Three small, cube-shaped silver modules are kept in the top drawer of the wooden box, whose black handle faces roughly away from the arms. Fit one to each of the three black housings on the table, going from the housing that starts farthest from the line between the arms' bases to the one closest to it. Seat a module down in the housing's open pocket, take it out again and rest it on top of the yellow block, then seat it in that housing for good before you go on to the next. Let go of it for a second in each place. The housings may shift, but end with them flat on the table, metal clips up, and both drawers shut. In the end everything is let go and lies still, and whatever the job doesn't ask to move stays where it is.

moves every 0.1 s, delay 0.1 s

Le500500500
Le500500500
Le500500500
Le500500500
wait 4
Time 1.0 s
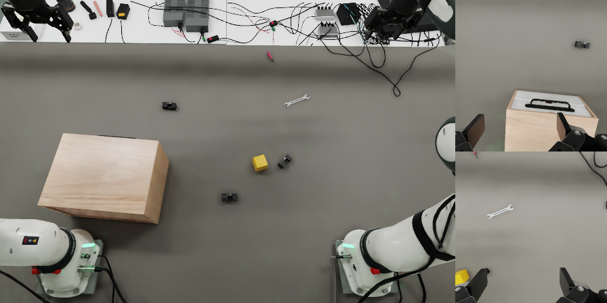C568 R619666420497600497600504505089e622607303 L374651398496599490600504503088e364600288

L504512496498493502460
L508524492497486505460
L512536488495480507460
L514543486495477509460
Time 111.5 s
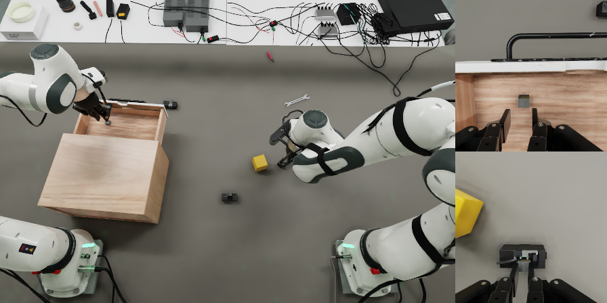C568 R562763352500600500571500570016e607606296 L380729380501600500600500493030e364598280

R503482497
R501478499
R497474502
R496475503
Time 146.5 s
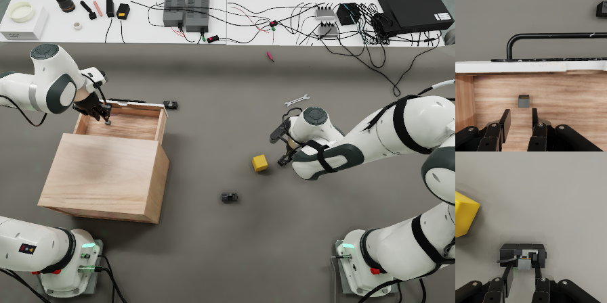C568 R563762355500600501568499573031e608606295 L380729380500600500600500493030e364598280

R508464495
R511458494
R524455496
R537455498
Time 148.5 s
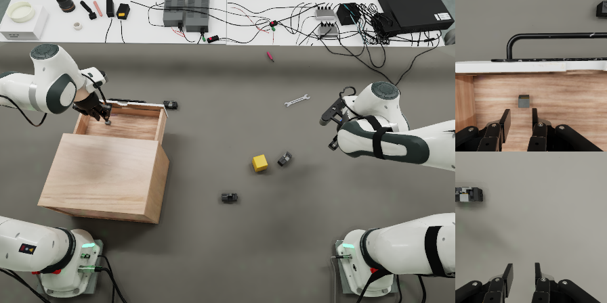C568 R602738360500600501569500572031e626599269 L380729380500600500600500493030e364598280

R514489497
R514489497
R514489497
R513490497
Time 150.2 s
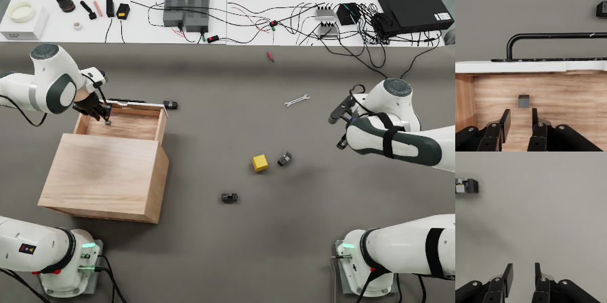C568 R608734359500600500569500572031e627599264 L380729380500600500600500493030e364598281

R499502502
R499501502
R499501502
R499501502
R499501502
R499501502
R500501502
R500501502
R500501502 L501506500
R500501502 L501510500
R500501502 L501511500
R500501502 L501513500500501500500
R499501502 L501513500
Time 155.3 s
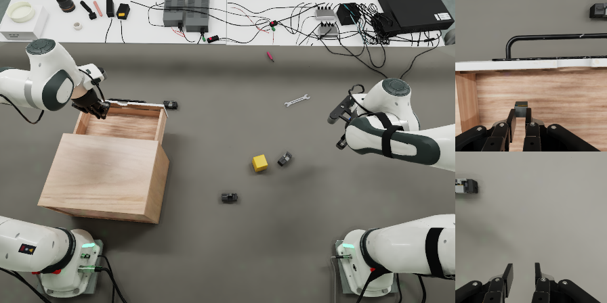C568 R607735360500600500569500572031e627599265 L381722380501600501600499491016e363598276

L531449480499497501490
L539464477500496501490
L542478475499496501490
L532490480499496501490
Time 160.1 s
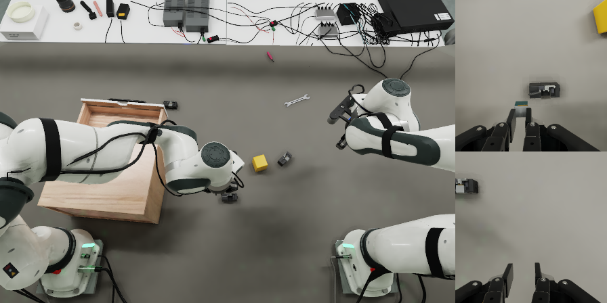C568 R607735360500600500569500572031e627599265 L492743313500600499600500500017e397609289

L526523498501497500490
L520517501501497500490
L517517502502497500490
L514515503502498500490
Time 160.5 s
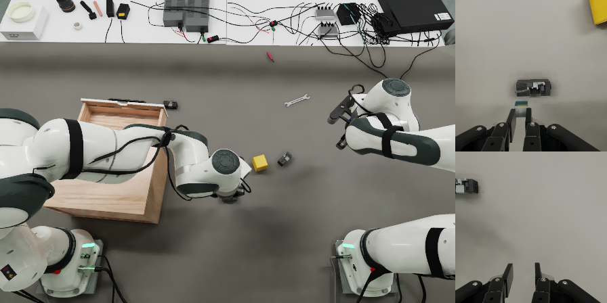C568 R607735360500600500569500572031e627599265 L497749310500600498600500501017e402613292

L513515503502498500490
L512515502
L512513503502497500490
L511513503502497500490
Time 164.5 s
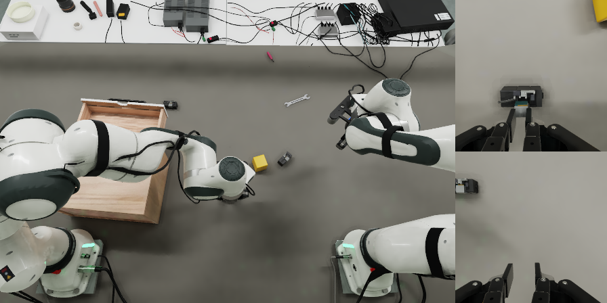C568 R607735360500600500569500572031e627599265 L502759311500600500600500503017e409620296

L502501500
L502499500
L502499500
hold
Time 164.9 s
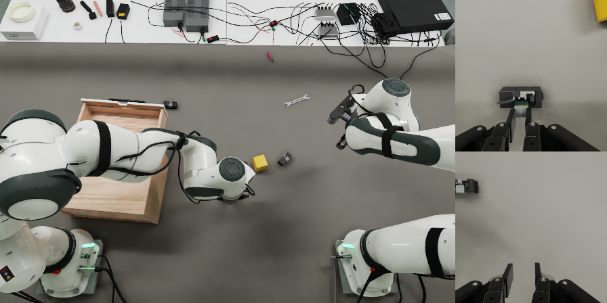C568 R607735360500600500569500572031e627599265 L502759311501600500600499503017e409620296

hold
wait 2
L499502500
L500503500
L500504500
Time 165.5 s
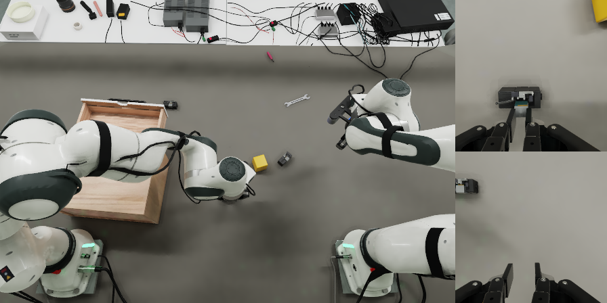C568 R607735360500600500569500572031e627599265 L502759311501600500600499503017e409620296

L500505500
L501505501
L501505501
L501505502
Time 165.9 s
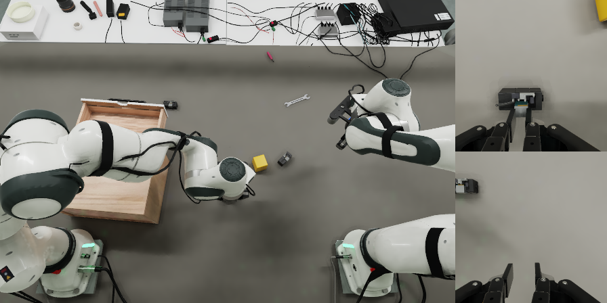C568 R607735360500600500569500572031e627599265 L502761311500600500600500503017e410621297

L501505502
L501504502
L502504502
L502502501
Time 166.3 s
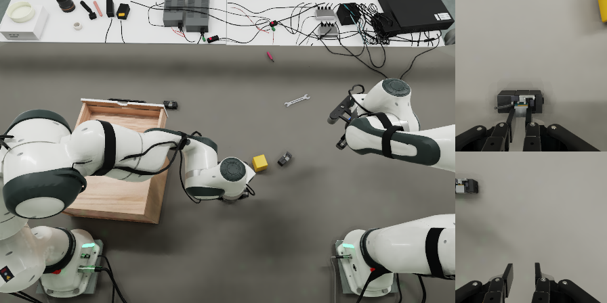C568 R607735360500600500569500572031e627599265 L502762312500600500600500503017e411622297

L502501501
hold
hold
hold
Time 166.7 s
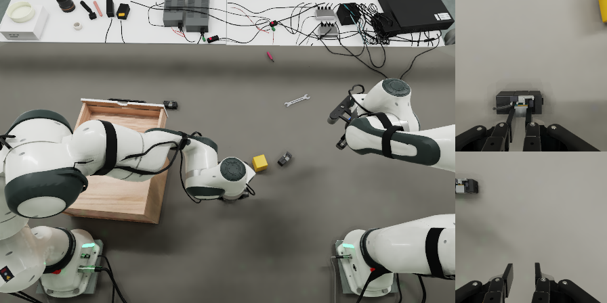C568 R607735360500600500569500572031e627599265 L502763312500600500600500503017e411622298

hold
hold
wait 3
L499500500500501501514
L499500500500501501514
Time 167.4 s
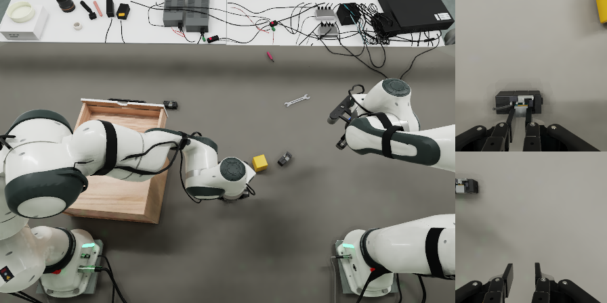C568 R607735360500600500569500572031e627599265 L502763312500600500600500503017e411622298

L499500500500500501514
L499500500500500501508
hold
hold
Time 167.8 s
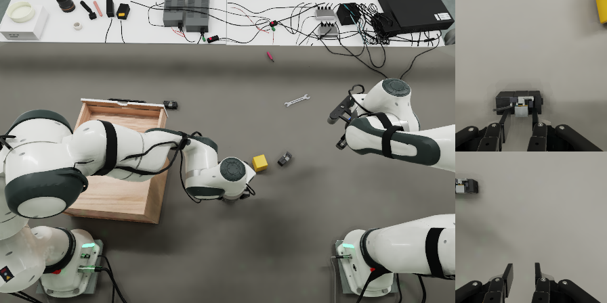C568 R607735360500600500569500572031e627599265 L502763312500600500600500503030e411622298

hold
hold
hold
hold
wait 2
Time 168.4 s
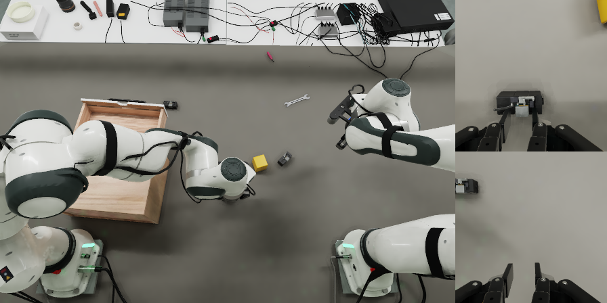C568 R607735360500600500569500572031e627599265 L502763312500600500600500503030e411622298

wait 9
L500500499
hold
hold
hold
L500502499
L500503499
L500503499
L501502500
hold
hold
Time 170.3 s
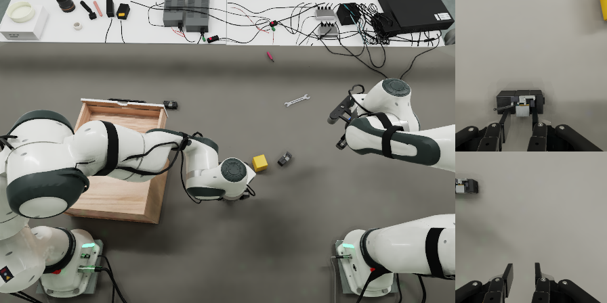C568 R607735360500600500569500572031e627599265 L502763312499600500600501503030e411623298

hold
hold
hold
L500501500
L500502500
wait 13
L499502500500500500469
L499502500500500500469
L499502500500500500469
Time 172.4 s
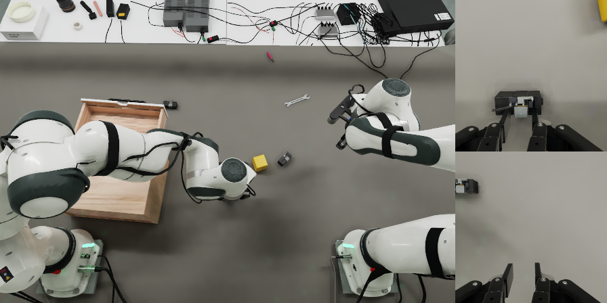C568 R607735360500600500569500572031e627599265 L503763312500600500600500503023e411623298

L499502499499500500483
L499502499499500500483
L499502499499500500483
L499502499
L499502499
L499502499
L499502499
L498497498
L497492497
L497486496
L496480495
L496474495
L496468495
L495463495
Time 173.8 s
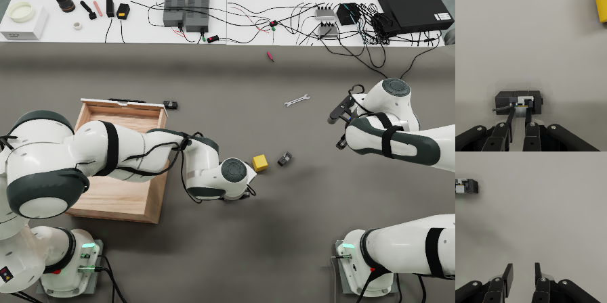C568 R607735360500600500569500572031e627599265 L503763312500600501600500503016e411622297

L493461495
L495458499
L498456503
L506459513
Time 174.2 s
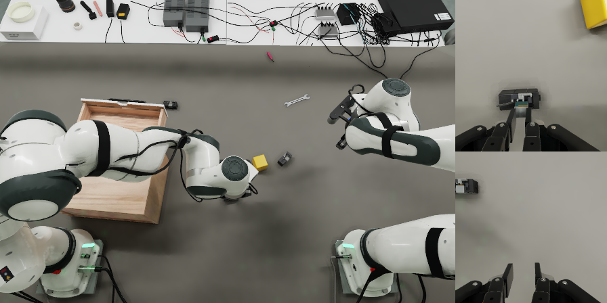C568 R607735360500600500569500572031e627599265 L504756313501600502600499503016e409620296

L515462522497501501490
L515470518496501501490
L521477521496502501490
L525485523495502501490
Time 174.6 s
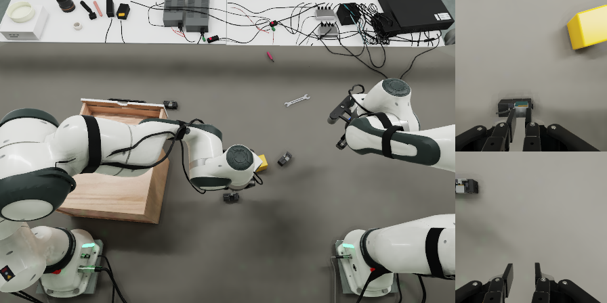C568 R607735360500600500569500572031e627599265 L507749320501600504600499504016e408619296

L529489525495502501490
L533491530495502500490
L535491533495502500490
L533490530495502500490
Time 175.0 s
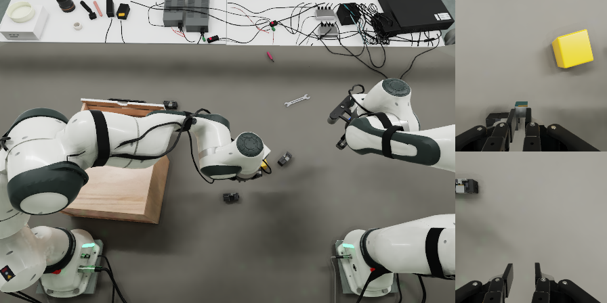C568 R607735360500600500569500572031e627599265 L514747329501600504600499505016e411624300

L534489530495502501490
L535488529495502501490
L530488522496503501490
L529489519496503500490
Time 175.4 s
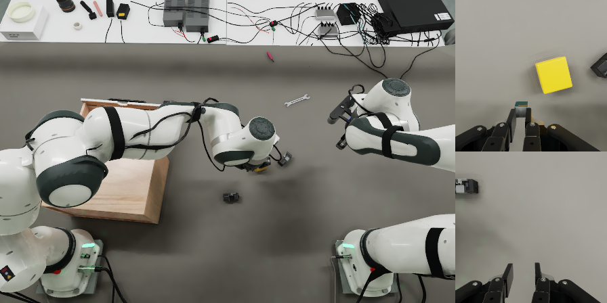C568 R607735360500600500569500572031e627599265 L522747339500600503600500505016e416632304

L526490516496503500490
L523490514496503500490
L518488510497503500490
L515489507497503500490
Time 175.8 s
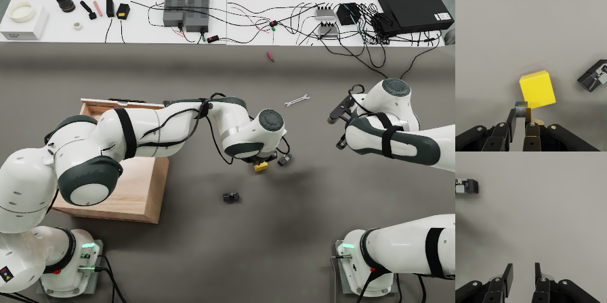C568 R607735360500600500569500572031e627599265 L528749345500600503600500505016e421640306

L513490506497503500490
L512490505497503500490
L511490505497503500490
L510489503497503500490
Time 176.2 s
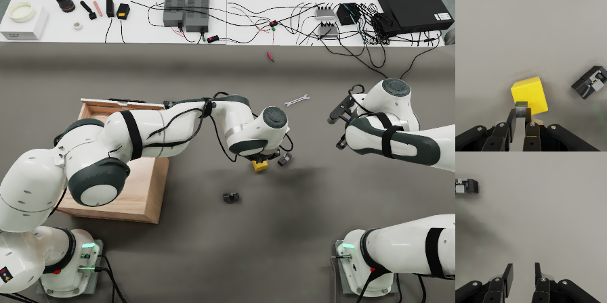C568 R607735360500600500569500572031e627599265 L530750348500600503600500506016e423645307

L508490502497503500490
L506492500497503500490
L505493499497503500490
L504491498497503500490
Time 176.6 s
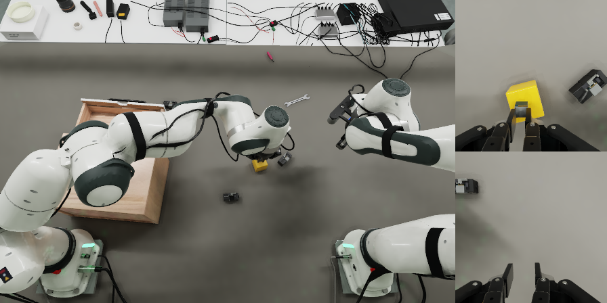C568 R607735360500600500569500572031e627599265 L532752349500600503600500506016e424647307

L504488498497504500490
L504485498497504500490
L504484499497504500490
L504484498497503500490
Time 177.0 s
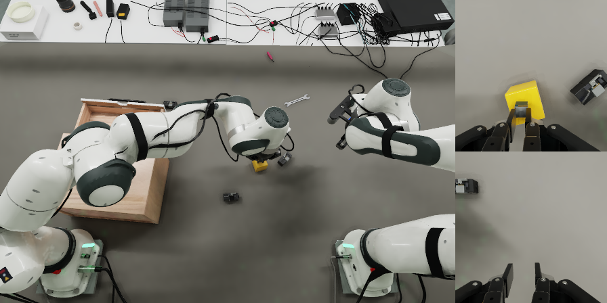C568 R607735360500600500569500572031e627599265 L532753349500600502600500506016e425648307

L504484498497503500490
L504486497497502499490
L503490496497501499490
L502495495497500499490
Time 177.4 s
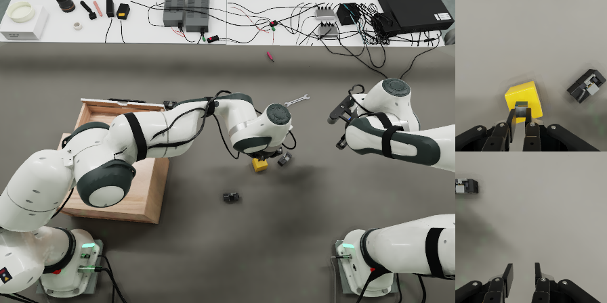C568 R607735360500600500569500572031e627599265 L532750350500600502600500503016e425648307

L500499495
L499500496
L499500498
L499500499
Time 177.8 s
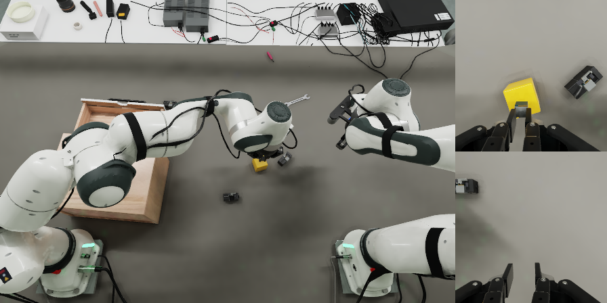C568 R607735360500600500569500572031e627599265 L533749349500600500600500503016e425648307

L498500499
hold
hold
hold
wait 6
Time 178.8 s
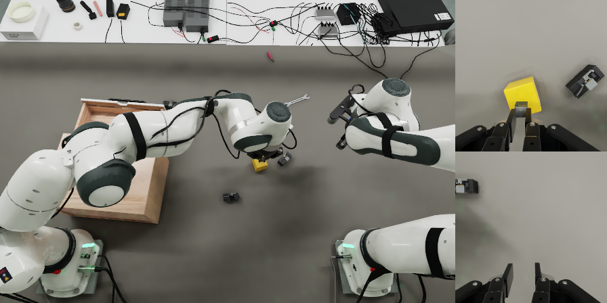C568 R607735360500600500569500572031e627599265 L533749348500600499600500503016e425648307

L500499500e500499499
Le500500499
L501500500e501501500
Le501501500
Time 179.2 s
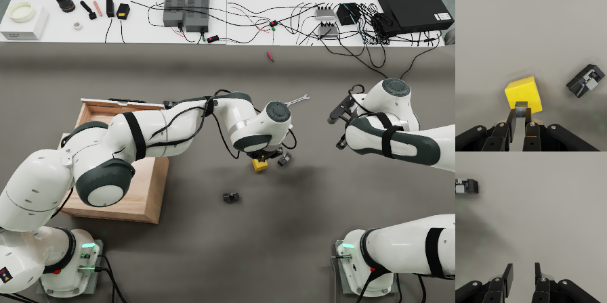C568 R607735360500600500569500572031e627599265 L532749348500600499600500503016e424648307

hold
hold
hold
hold
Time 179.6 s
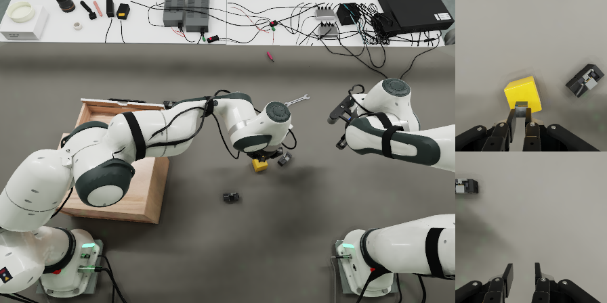C568 R607735360500600500569500572031e627599265 L532749348500600499600500503016e424648307

L500502501
L500504501
L500505501
L500506501
L501507501
L501507502
L501507502
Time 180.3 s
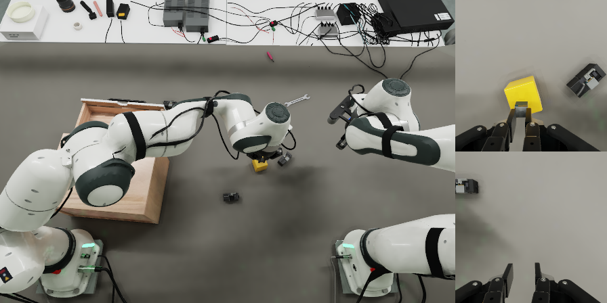C568 R607735360500600500569500572031e627599265 L532750348500600499600500503016e424648307

L502508502
L502508503
L502509503
L502509503
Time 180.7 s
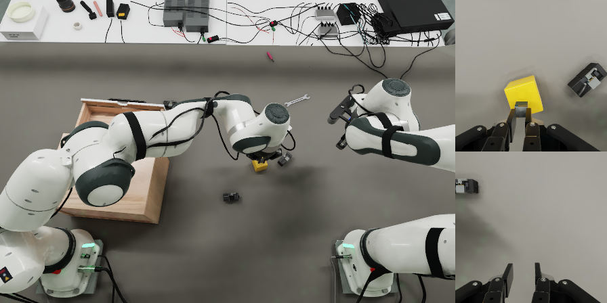C568 R607735360500600500569500572031e627599265 L532751348500600499600500503016e424648307

L502509503
L502507503
L502506503
L503505504
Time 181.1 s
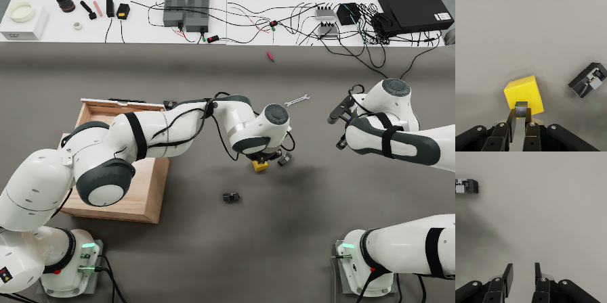C568 R607735360500600500569500572031e627599265 L532752347500600499600500503016e424648307

L503505504
L502505504
L503503504
L503502504
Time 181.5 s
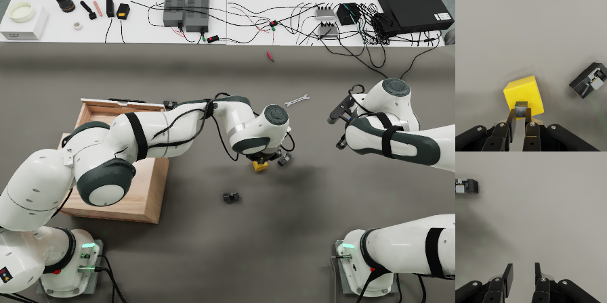C568 R607735360500600500569500572031e627599265 L532753347500600499600500503016e424649307

L503500503
L503499503
L502499502
hold
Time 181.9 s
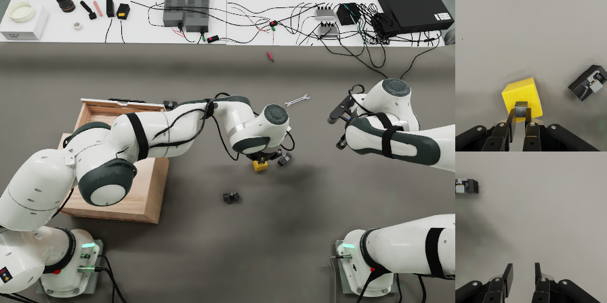C568 R607735360500600500569500572031e627599265 L533753348501600499600499504016e425650308

hold
hold
L498500499
L497500500
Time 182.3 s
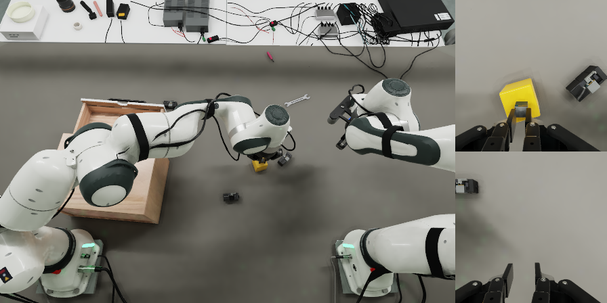C568 R607735360500600500569500572031e627599265 L533753348501600500600499503016e425650307

L497499500
L498499500
hold
hold
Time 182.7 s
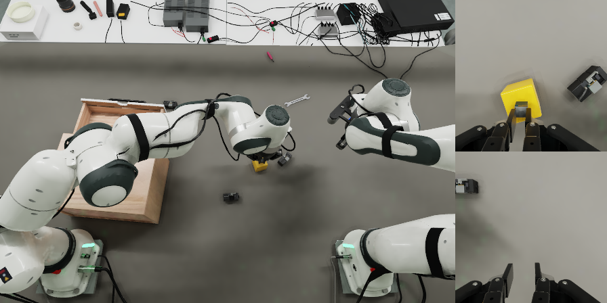C568 R607735360500600500569500572031e627599265 L533753348500600500600500503016e425650307

hold
L499499500500501500514
L499499500500501500514
L499499500500501500514
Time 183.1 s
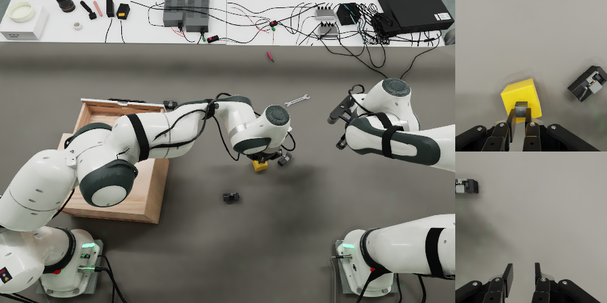C568 R607735360500600500569500572031e627599265 L533753348500600500600500503019e425650307

L499499499500501500508
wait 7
L499500499
L499501499
L499502499
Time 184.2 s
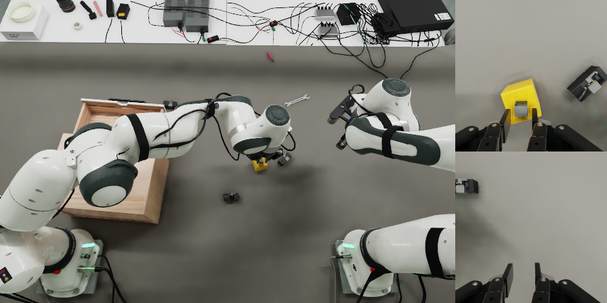C568 R607735360500600500569500572031e627599265 L533753349500600500600500503030e425650307

L500503499
L500503498
L500504499
L500504499
L500504499
L501504500
L501503500
L501503500
L501503500
L501503500
L502503500
L502502501
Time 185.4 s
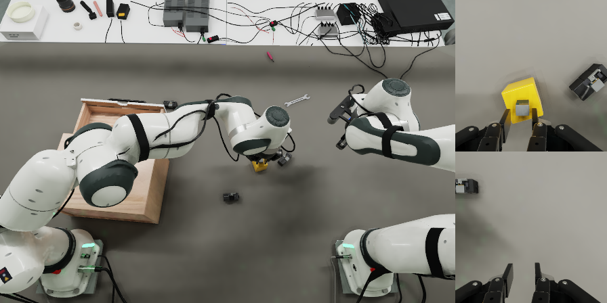C568 R607735360500600500569500572031e627599265 L532754348500600500600500502030e425650307

L502502501
L502502501
L502502501
L502502501
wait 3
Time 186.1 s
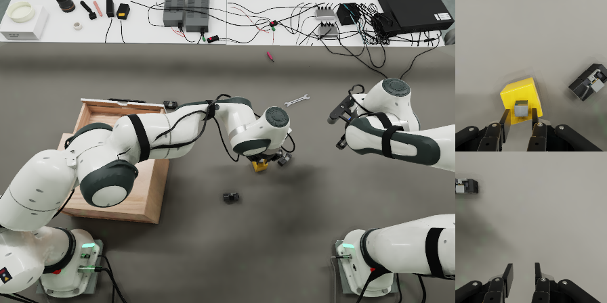C568 R607735360500600500569500572031e627599265 L533755348500600500600500502030e425650307

hold
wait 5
L501499501500499500469
L500499501500499500469
L500500500500499500470
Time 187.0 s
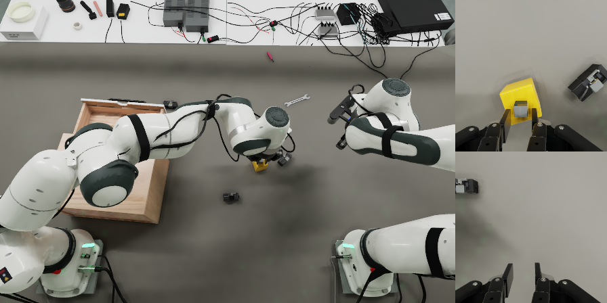C568 R607735360500600500569500572031e627599265 L533754348500600500600500502023e425650307

L500500500500499501483
L499500500500499501483
L499500500500499501483
hold
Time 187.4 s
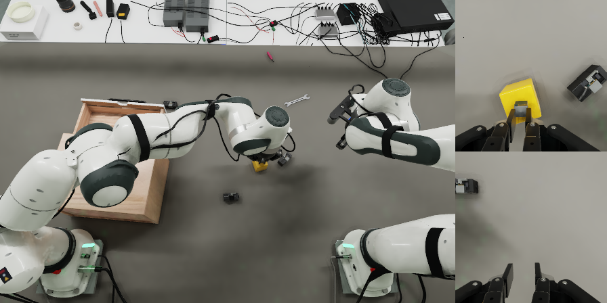C568 R607735360500600500569500572031e627599265 L533754348501600500600499502017e425651307

hold
hold
hold
L500497499
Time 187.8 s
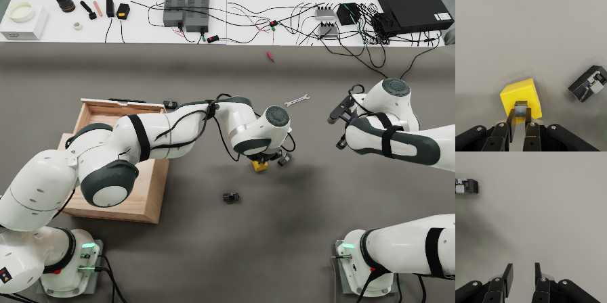C568 R607735360500600500569500572031e627599265 L533754348500600500600500503017e425651307

L500493499
L499487499
L498482499
L492479492
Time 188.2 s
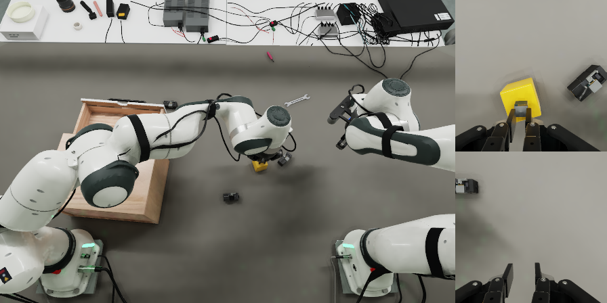C568 R607735360500600500569500572031e627599265 L533753348500600500600500503017e425650307

L486476485
L476480473
L466486462
L468491465
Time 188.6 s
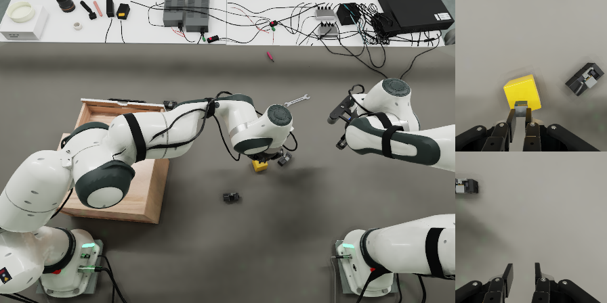C568 R607735360500600500569500572031e627599265 L532749346499600501600501504017e424646306

L463495462
L460497461
L459499460
L456499457
